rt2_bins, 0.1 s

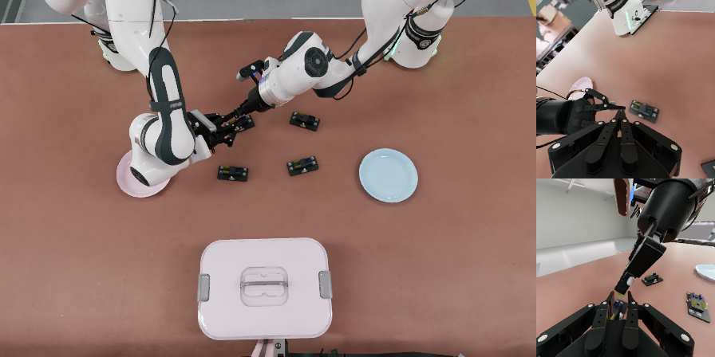R 331 -105 113, -70 61 -37, 66 75 -3, 30. L 324 -93 135, -10 -61 -79, -69 61 -38, 3. Camera 869 28 1034, -35 -3 -94, -1 100 -2

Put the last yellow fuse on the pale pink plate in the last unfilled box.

0 128 128 128 128 128 128 172 128 128 128 128 128 128 255
